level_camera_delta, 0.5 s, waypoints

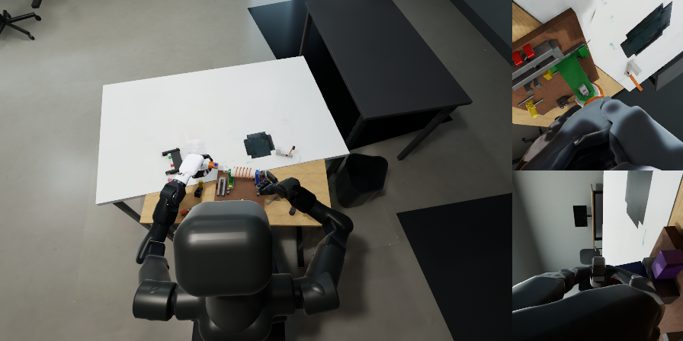R 44 1028 542, -43 7 90, 1 100 -7, 12, tips -22 110 162, -23 144 179, -27 98 112, -46 102 113, -63 103 107. L -182 973 548, 79 58 19, 19 -53 82, 29, tips 47 108 158, 49 161 162, 42 111 102, 62 113 95, 77 117 89. Camera 1125, 1 88 47, 100 -2 0

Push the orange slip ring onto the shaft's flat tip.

R499500499501500501488t500499500i500501500 L504558498481493479471t500500500i500500500r500500500
